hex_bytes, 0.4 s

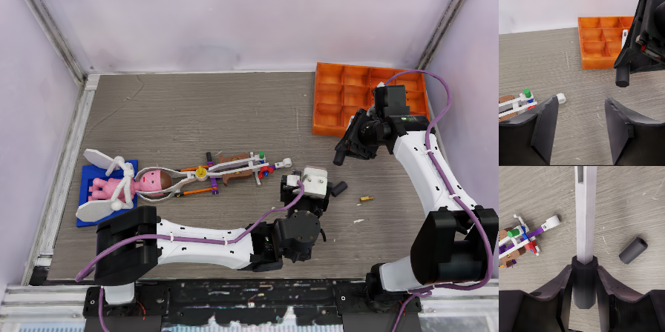R 226 802 503, -24 83 51, 86 43 -28, 24. L 114 724 383, 20 2 98, 98 -3 -20, 47. Camera 962, -1 87 49, 100 2 0

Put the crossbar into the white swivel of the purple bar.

7095D46E09BF7D1734FFF80080080080080080077E
